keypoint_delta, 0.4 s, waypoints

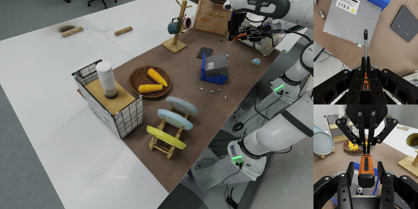R 562 463 840, -96 20 -18, -18 1 98, 48. L 499 475 830, 21 98 4, -17 0 98, 5. Camera 743, 6 83 55, 100 -8 0

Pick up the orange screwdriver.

R493503503499498510503498486 L500500500501500495499500505
